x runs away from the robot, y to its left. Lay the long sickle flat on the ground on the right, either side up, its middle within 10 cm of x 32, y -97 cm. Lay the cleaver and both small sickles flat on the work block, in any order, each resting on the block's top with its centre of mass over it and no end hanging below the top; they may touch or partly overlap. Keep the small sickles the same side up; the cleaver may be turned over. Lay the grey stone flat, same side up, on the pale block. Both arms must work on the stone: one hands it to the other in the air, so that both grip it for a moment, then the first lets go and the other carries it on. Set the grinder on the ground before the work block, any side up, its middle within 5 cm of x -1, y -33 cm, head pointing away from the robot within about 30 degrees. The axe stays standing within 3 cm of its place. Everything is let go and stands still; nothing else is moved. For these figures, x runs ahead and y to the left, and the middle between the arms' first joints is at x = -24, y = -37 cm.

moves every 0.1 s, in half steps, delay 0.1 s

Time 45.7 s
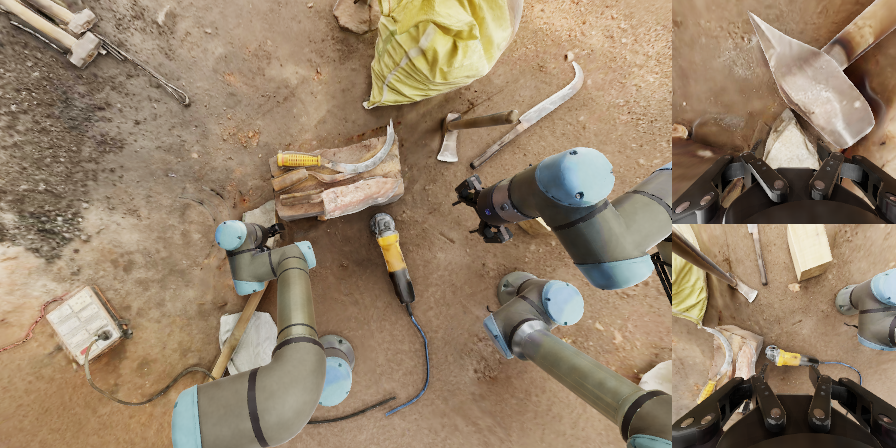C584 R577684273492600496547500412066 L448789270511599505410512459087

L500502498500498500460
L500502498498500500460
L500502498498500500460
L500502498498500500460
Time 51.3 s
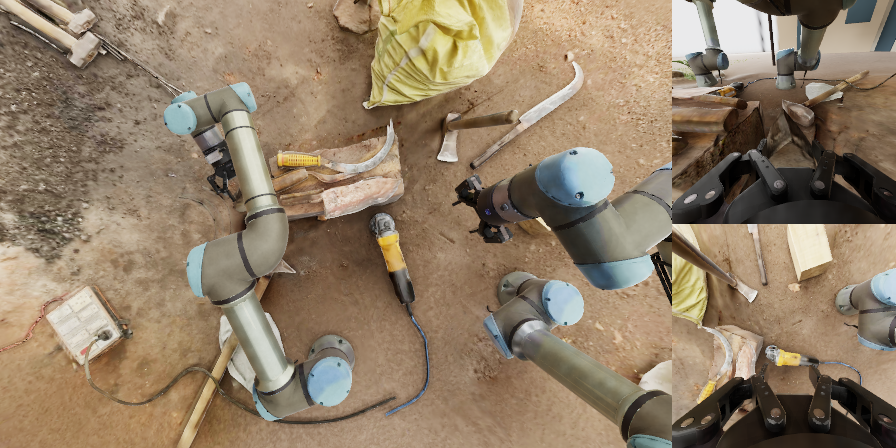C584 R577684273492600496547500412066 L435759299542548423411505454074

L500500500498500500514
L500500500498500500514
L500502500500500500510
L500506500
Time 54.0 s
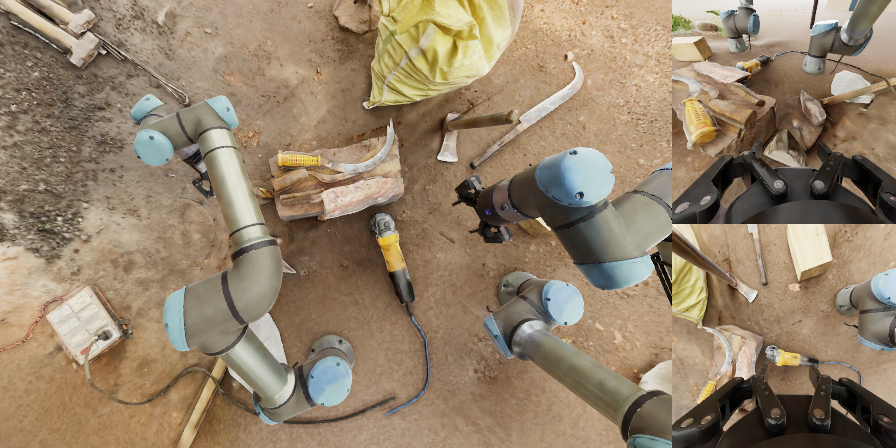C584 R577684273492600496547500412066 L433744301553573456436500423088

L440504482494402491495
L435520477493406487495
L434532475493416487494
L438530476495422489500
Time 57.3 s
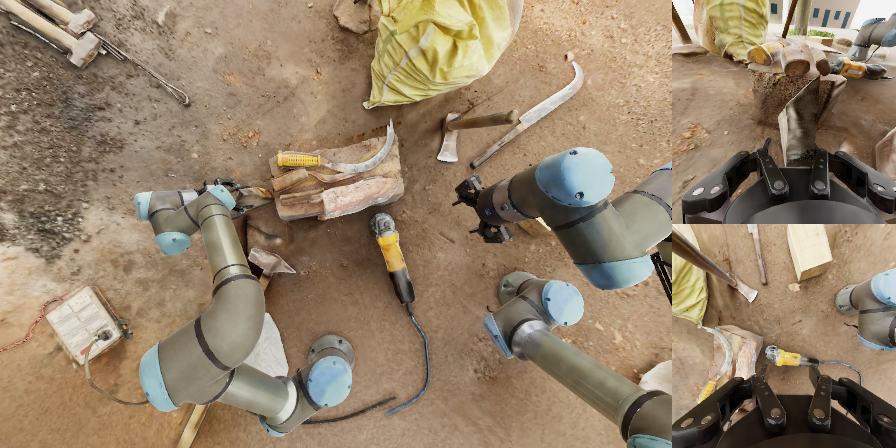C584 R577684273492600496547500412066 L436772301575563519528495404060

L500502500500500500460
L498500500500500500460
L500500500498500500471
L500500500500500500471
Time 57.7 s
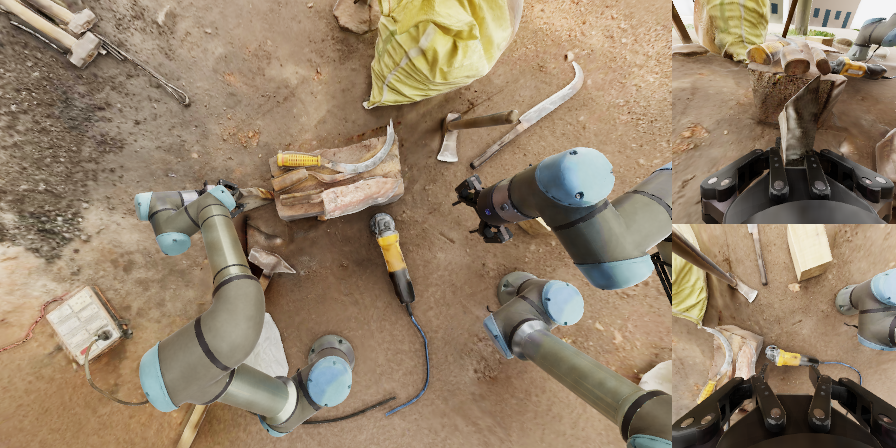C584 R577684273492600496547500412066 L436772301575564519528495404029

L500500500500500500471
hold
hold
hold
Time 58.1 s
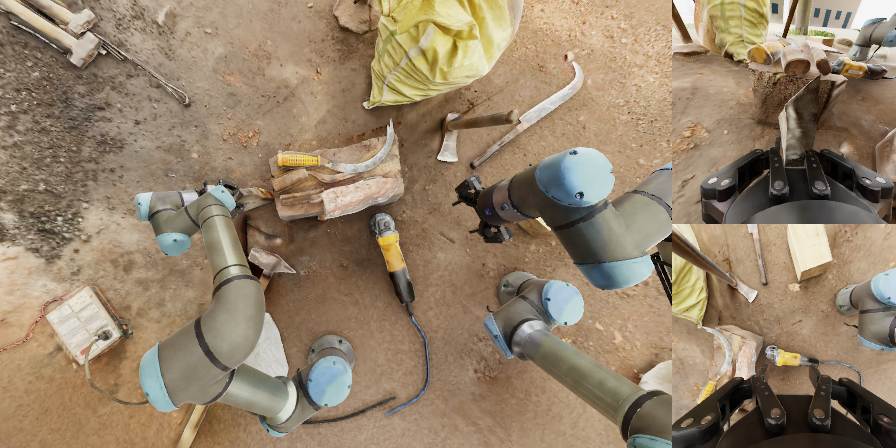C584 R577684273492600496547500412066 L436772301575564519529495404029

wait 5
L498482499
L495464497
L493434481
L491418465
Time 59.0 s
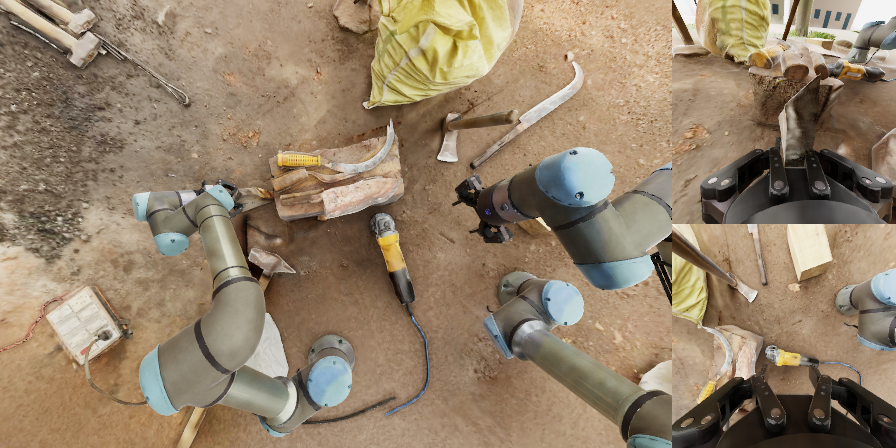C584 R577684273492600496547500412066 L435769301575563519529494404029

L489392441
L488376429
L498362418
L506362416
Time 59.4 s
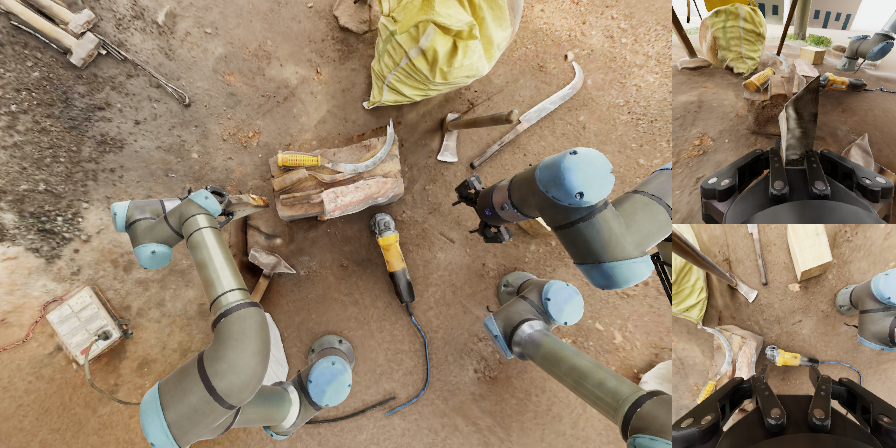C584 R577684273492600496547500412066 L434749290575563519529494404029

L541376416500498502490
L566390418500494502490
L607420426502490501490
L624438436504486501490
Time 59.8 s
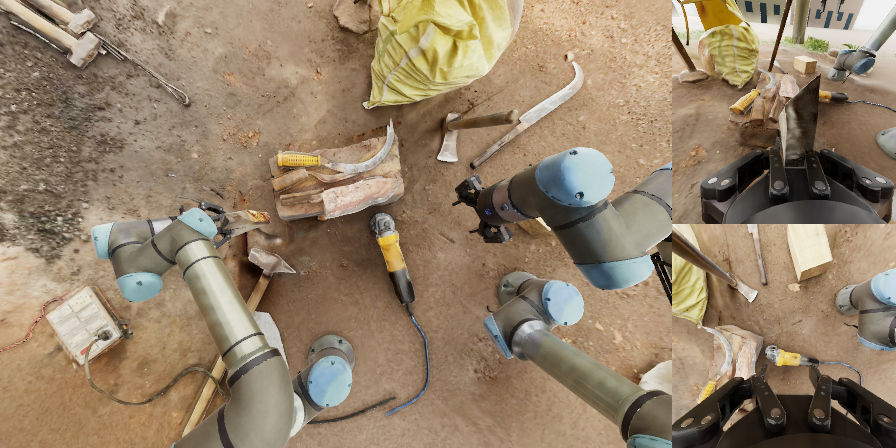C584 R577684273492600496547500412066 L440730277574564520530494405029

L643464444504486501490
L646472449503484503490
L651482460503486503490
L654484466503486503490
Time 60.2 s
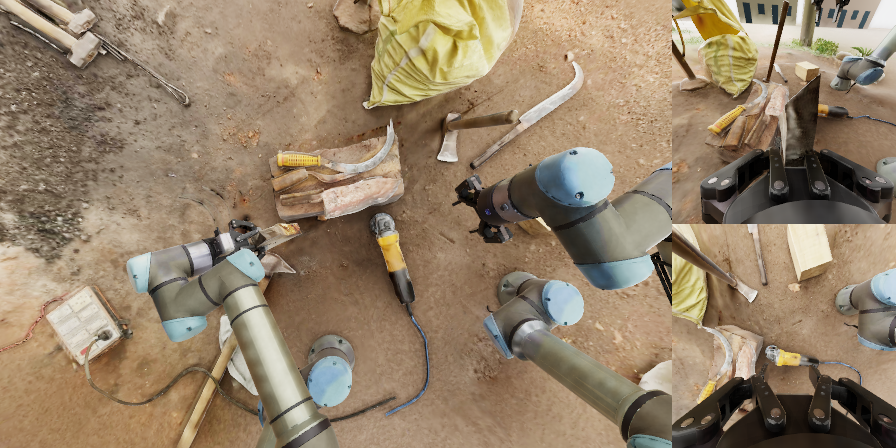C584 R577684273492600496547500412066 L467721265571564529540497408029

L655486476504488501490
L656488482504490501490
L657492494
L659496500
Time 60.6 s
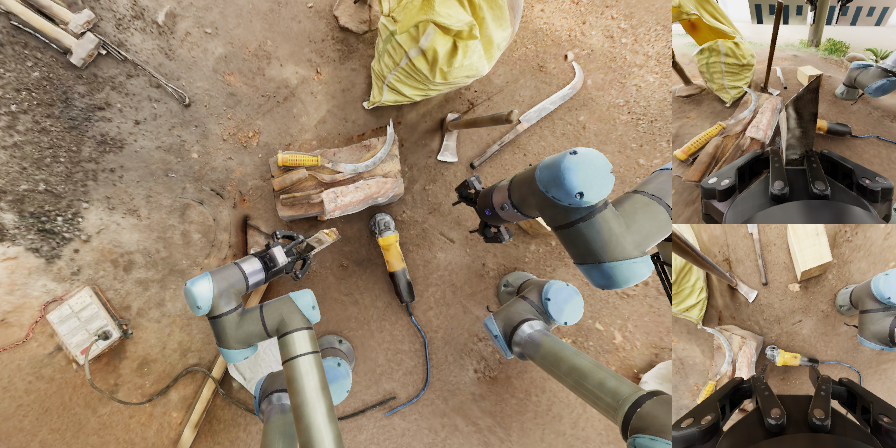C584 R577684273492600496547500412066 L495718261568564536547500412029

L660498512
L659502518
L659502524
L657504525
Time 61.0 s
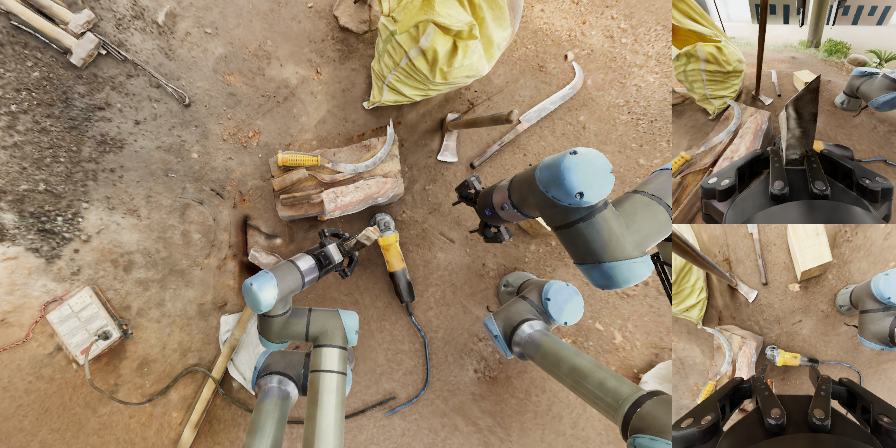C584 R577684273492600496547500412066 L525718263568564536547500412029

L657504527
L657504527
L644502524
L631500523
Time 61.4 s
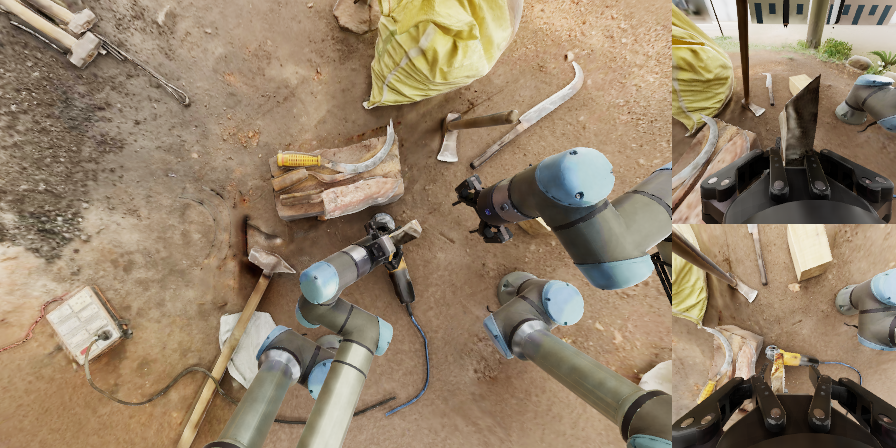C584 R577684273492600496547500412066 L553720267568564536547500412029

L595500517
L567498514
L531496507
L514496505
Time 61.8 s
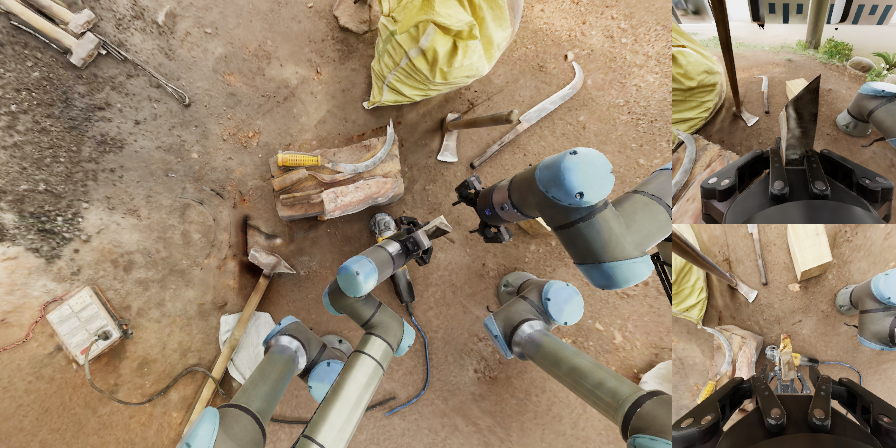C584 R577684273492600496547500412066 L570720270568565536547500412029

L500496502
L500496502
L500496502
L500496502
L500496502
L500496502
L500496502
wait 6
R489518490
R477534483499498502500
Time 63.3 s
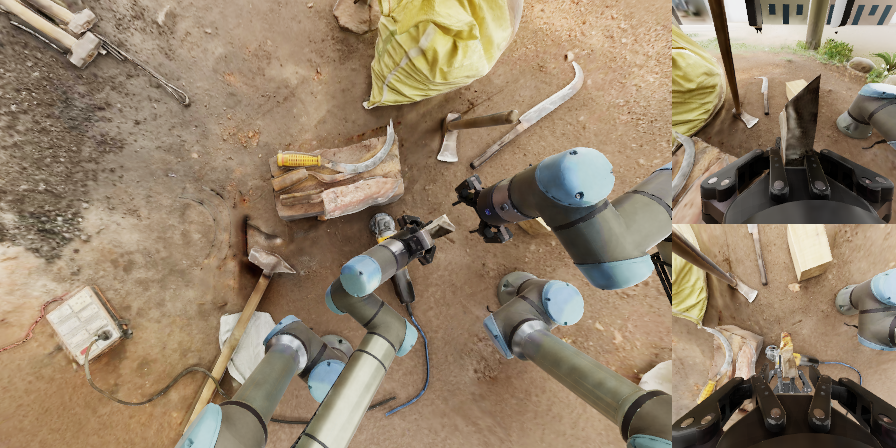C584 R577684273492600496547500412066 L571720270568564536547500412029

R467560475499498504492
R465568476499498504492
R474574480500500502492
R483570488
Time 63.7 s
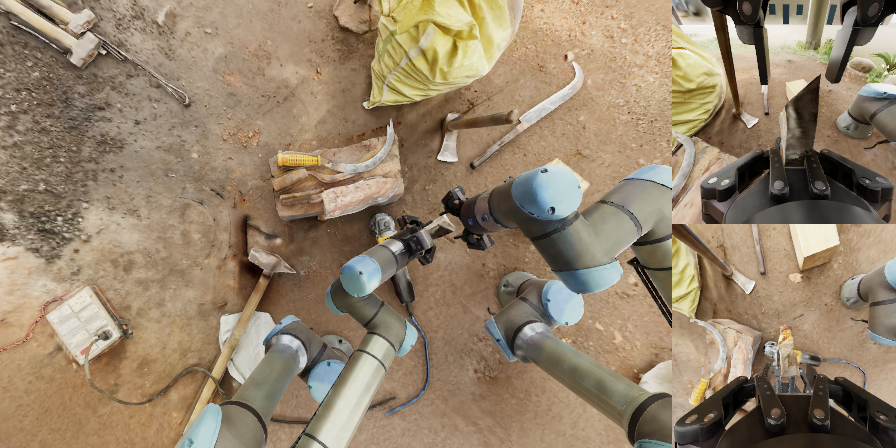C584 R572694269490599495548501412058 L571720270568564536547500412029

R492562494
R493552496
R498530499
R498514500
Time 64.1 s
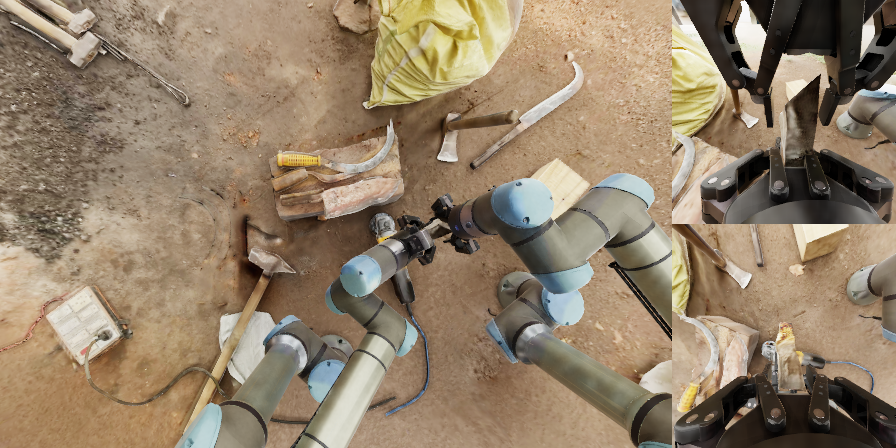C584 R570704268490599495548501412058 L571720270568564536547500412029

R500502500500500500460
R500500500500500500460
R500500500500500500460
R500500500500500500460
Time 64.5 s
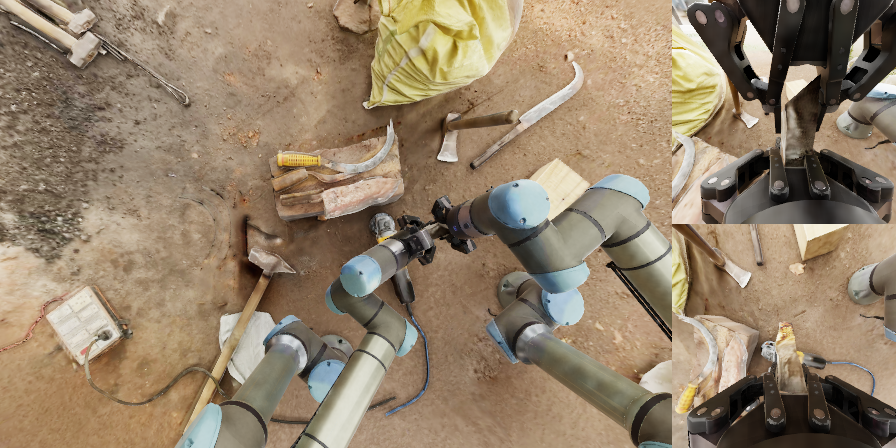C584 R569706268490599496548501412035 L571720270568564536547500412029

R501502498498500499471 L497502503
R503502497498500499471
R503502497498500499471
R503502497
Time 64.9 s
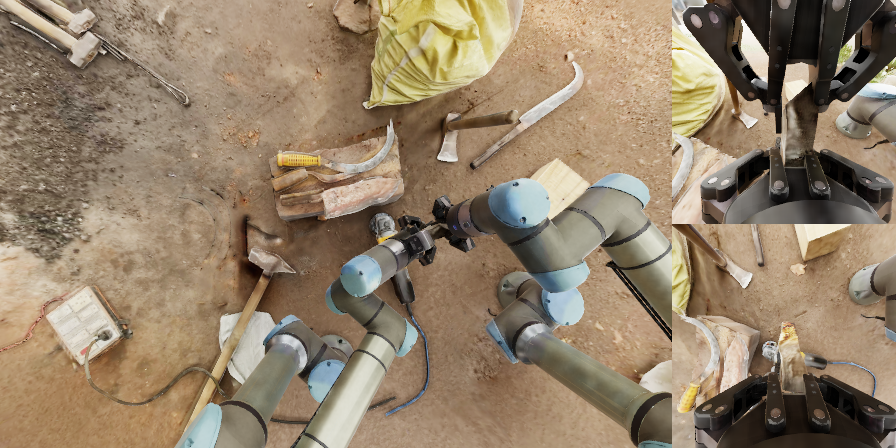C584 R569705269490599496548501412029 L571719270568564536546500411029

R503502497
R503502497
R503504497
R501502496
R501502496
R503502497
R503504497 L497502503
R503504497 L497502503
R503504495 L497502503
R503502495
R503502497
R503502497
R503502497 L497502503
R501502496 L497502503
R501502496 L497502503
R501502498 L497502503
R503502497 L497502503
R503502497 L497502503
R503502495 L497502503498498500533
R503504495 L497502503498498500533
R503504497 L497502503498498500533
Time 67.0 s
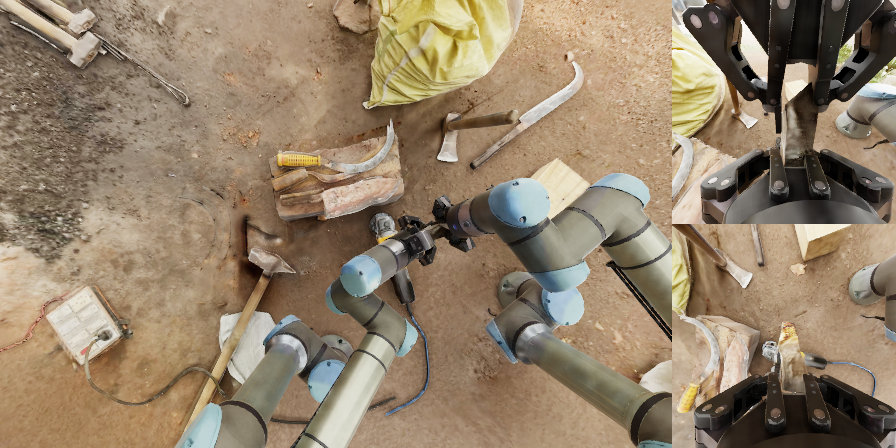C584 R569705269490599496548501412029 L571719270568564536546500411029

R501502498500500500473 L498502500500500500525
R498498500500500502473 L500504498500500500513
R498498500500500500473 L500504498
L500506498
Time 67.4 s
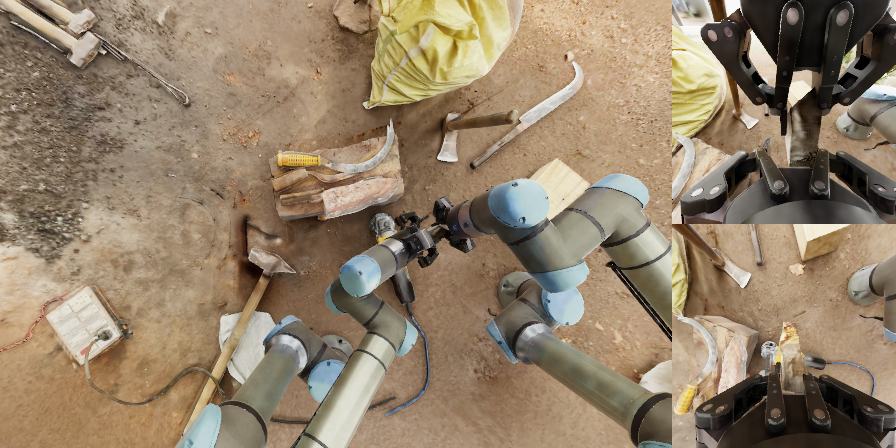C584 R570706268490599495548500412028 L571719270568564536547500412062

L498506499
L500506498
L500506500
L500504500
L498504500
R519500510 L488492493
R536500520 L476480485
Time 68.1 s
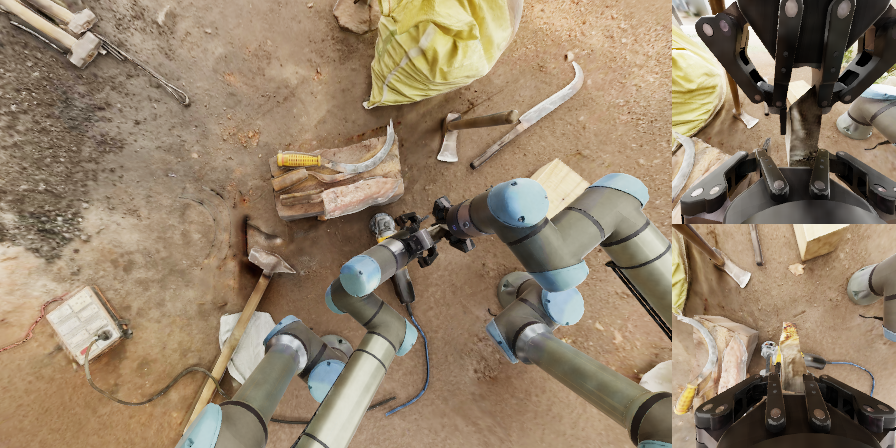C584 R570706268491599495548500412028 L571719270568564536547500412062

R571502538500492502490 L450456473
R591502549500484502490 L432444466
R606504560503460503490 L402436469
R604506563505442505490 L383440476
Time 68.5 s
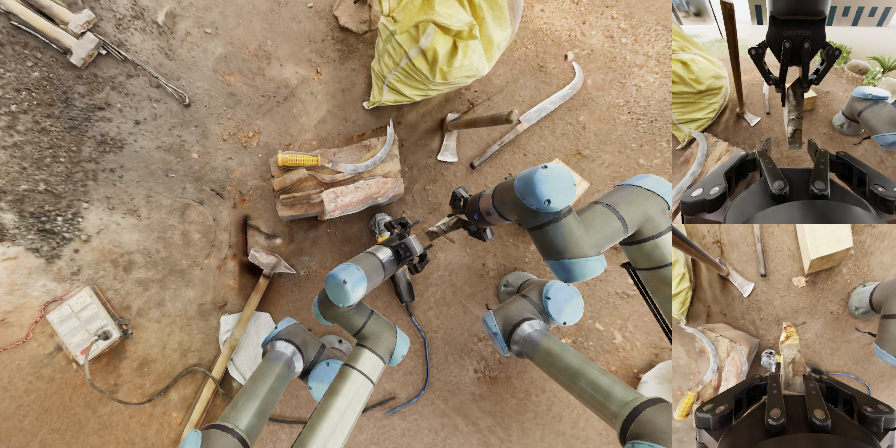C584 R580706274490599495552501414028 L563713266568564536547500412062

R605510565507428504490 L365448488
R606510562507428504490 L364454491
R610510559507430504490 L375462496
R613512554505432505490 L391466494
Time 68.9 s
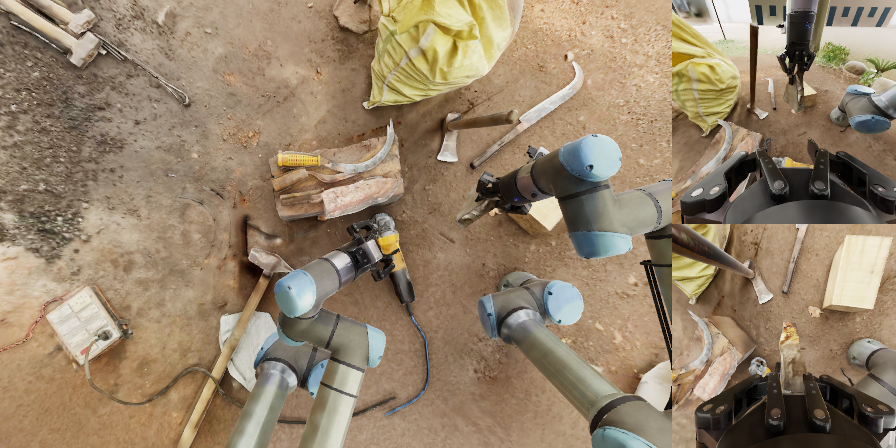C584 R602707287490599495584506446028 L537702263568564536547500412062

R618514551507448519490 L423476497
R621514546508462533490 L446484497
R628514542507476546490 L477494500
R629516538508478548490 L490500500
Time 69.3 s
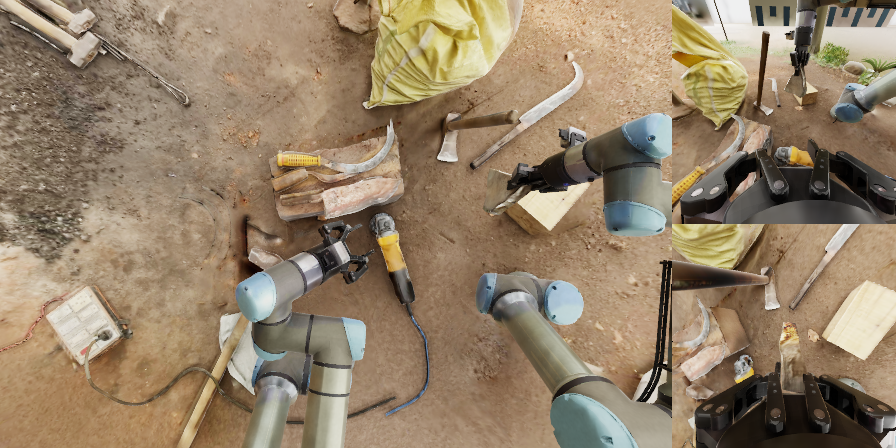C584 R623710296478597495595521476028 L524697263568564536547500412062

R632518535508480548490
R632518533508480548490
R632520535508480548490
R631524537506480550490
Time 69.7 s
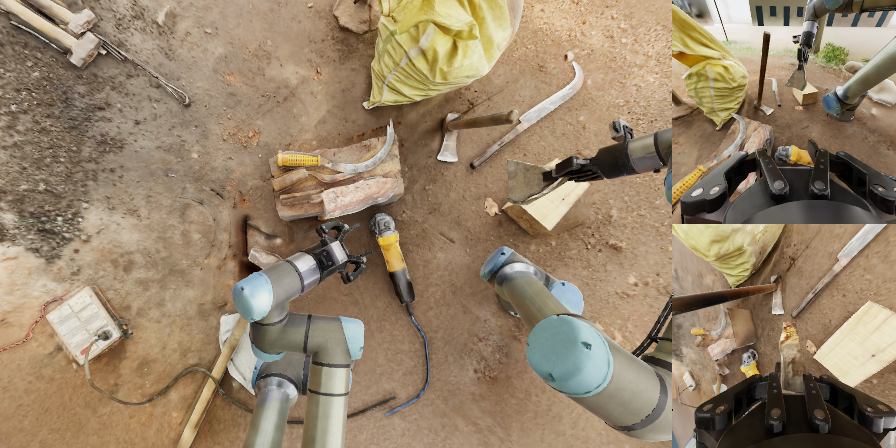C584 R647713303451587494587549490028 L523697263568564536547500412062

R621532540503476553490
R613536540497470554490
R597540540487458555490
R590544537479448555490
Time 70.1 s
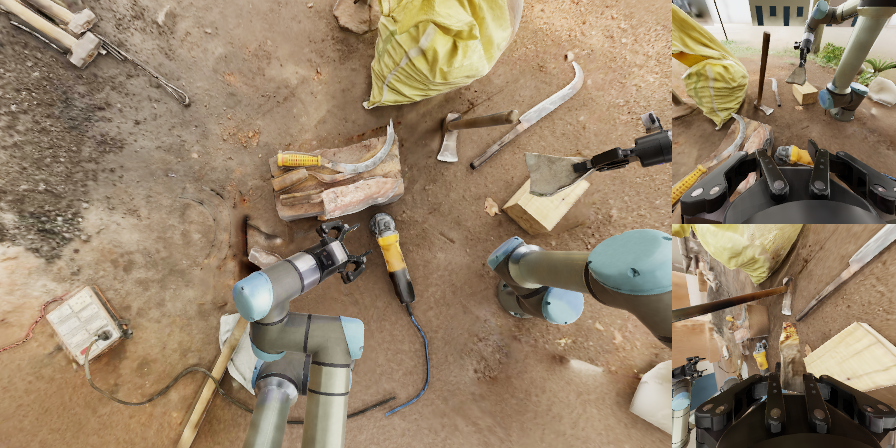C584 R669718310427566484567574503028 L523697263568564536547500412062

R578550538475440556490
R573554537475440558490
R570558540475440558490
R570558540473440558490
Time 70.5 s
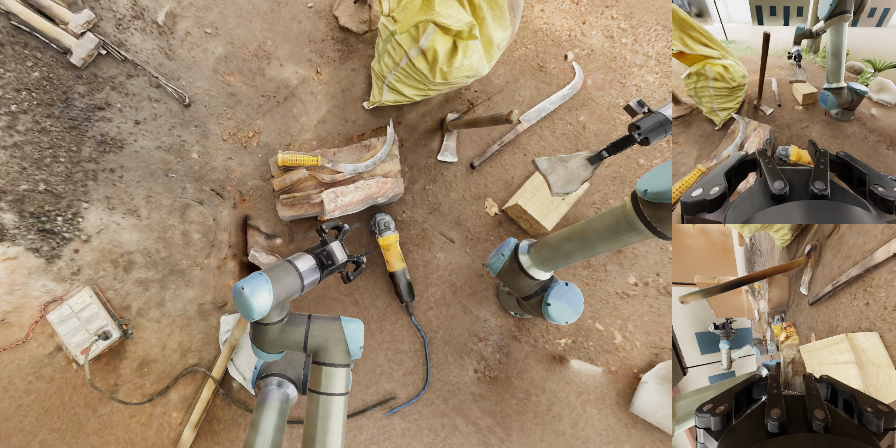C584 R684727317421534448534594509028 L523697263568564536547500412062

R556556533476446551490
R543552524478454545490
R516558506488474526490
R499568496495490512490
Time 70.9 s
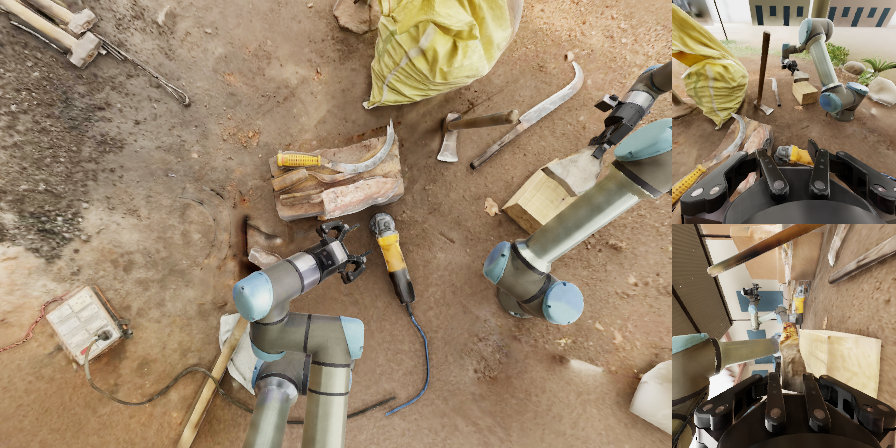C584 R694738323437503422503600501028 L523697263568564536547500412062

R487556489
R490540492
R495524495
R498524499
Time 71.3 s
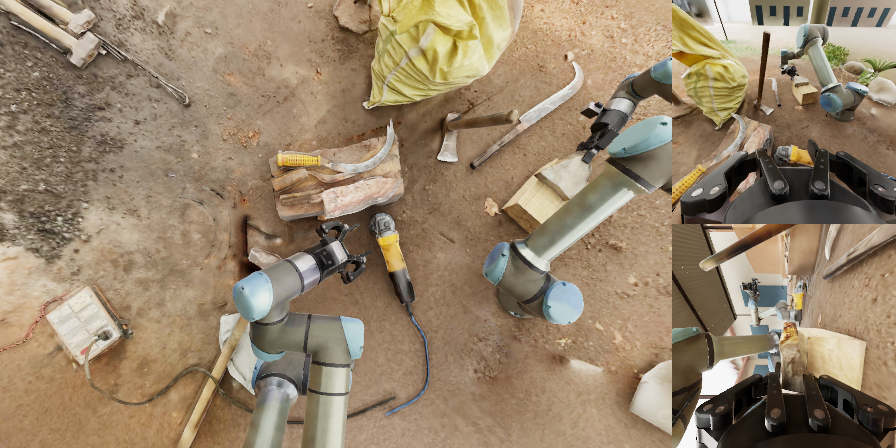C584 R693747322439501421501600500028 L523697263568564536547500412062

R498514499
R498508499
R498504500500500500533
R498504500500500500532
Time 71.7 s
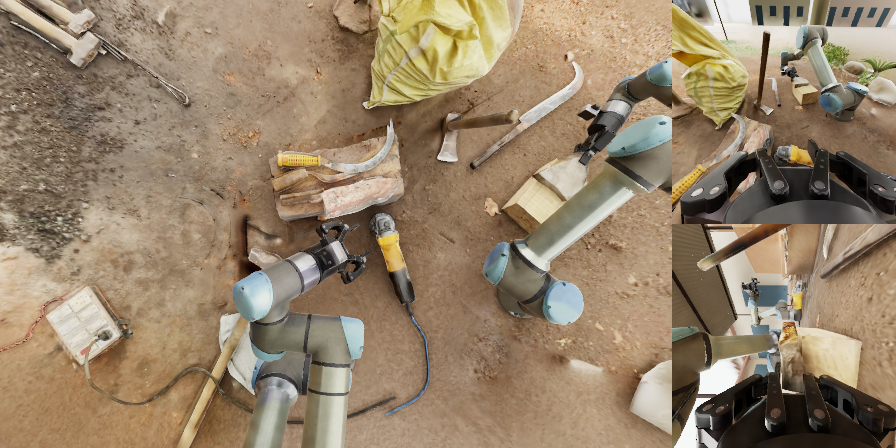C584 R693749322439500421500600500028 L523697263568564536547500412062

R498502500500500500532
R498500499500500500523
R498500499500500500509
hold
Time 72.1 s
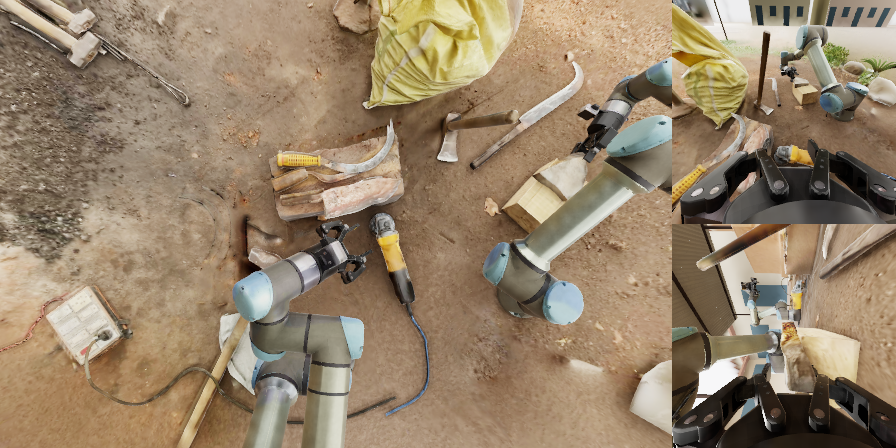C584 R693749322439500421500600500060 L523697263568564536547500412062

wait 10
R509500512
R518500524
R536502547
R546504561
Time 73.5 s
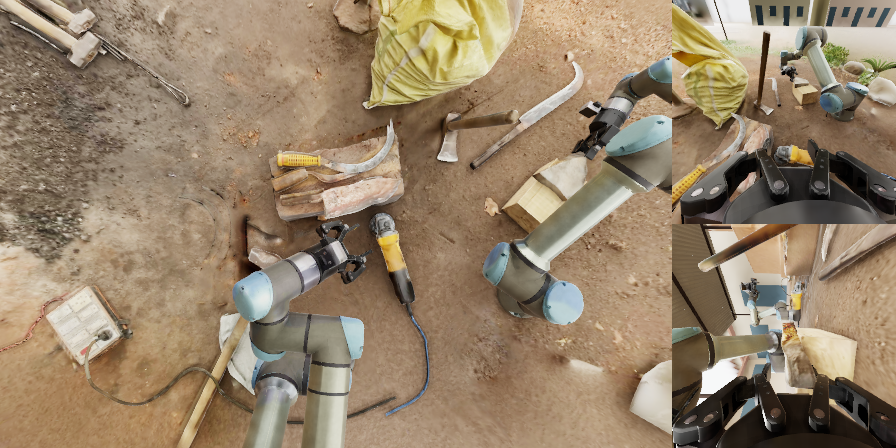C584 R695749325439501421500600501060 L523697263568564536547500412062

R552504569
R552502567
R539502550
R530504536
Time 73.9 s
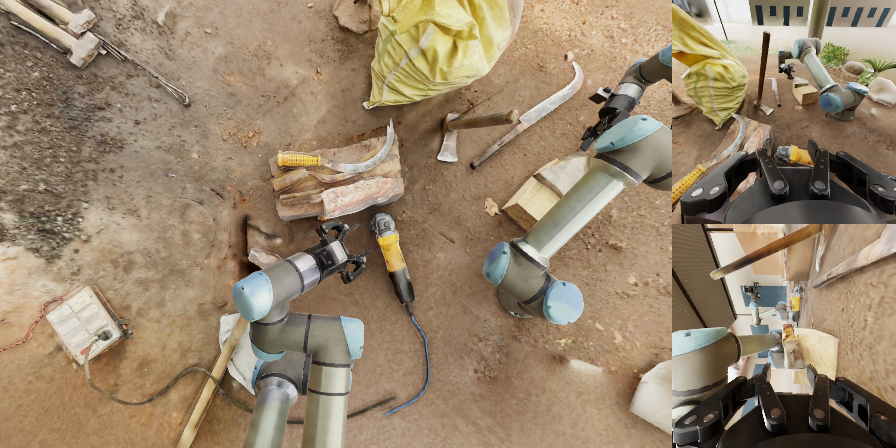C584 R703749335439501421500600501060 L523697263568564536547500412062

R514504515
R508504506
hold
hold
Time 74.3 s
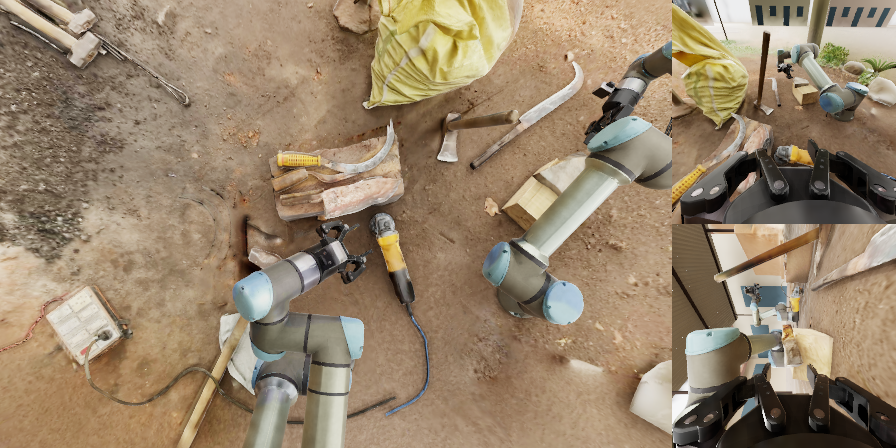C584 R706749340439501421500600500060 L523697263568564536547500412062

hold
hold
hold
hold
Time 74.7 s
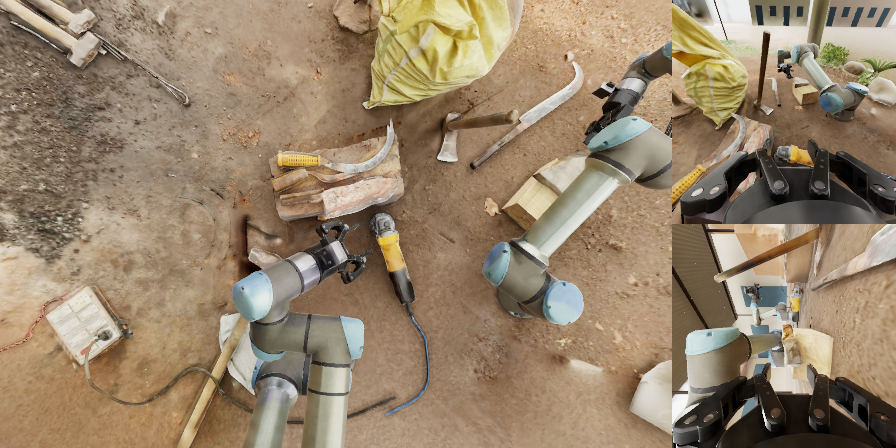C584 R706749340439501421500600500060 L523697263568564536547500412062

hold
hold
hold
hold
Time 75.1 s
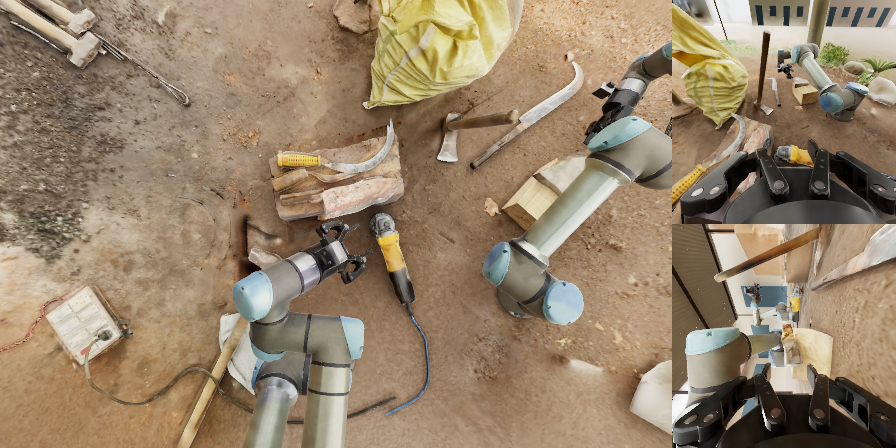C584 R707749340439500421500600500060 L523697263568564536547500412062

hold
hold
hold
hold
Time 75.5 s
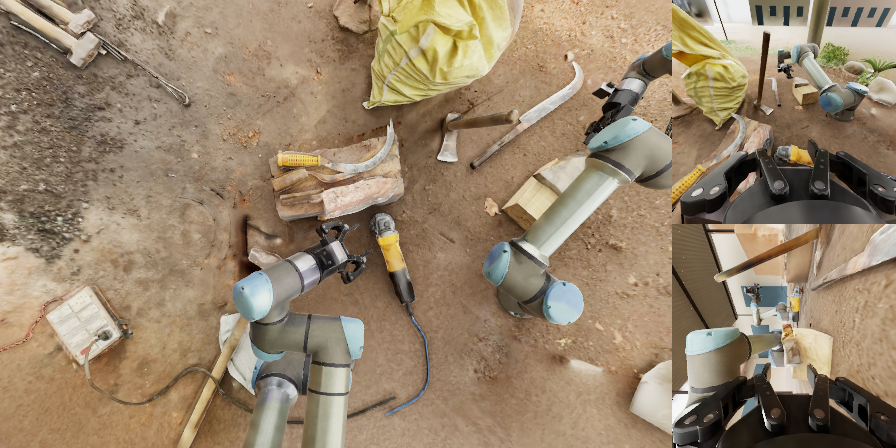C584 R707749340439500421500600500060 L523697263568564536547500412062

done
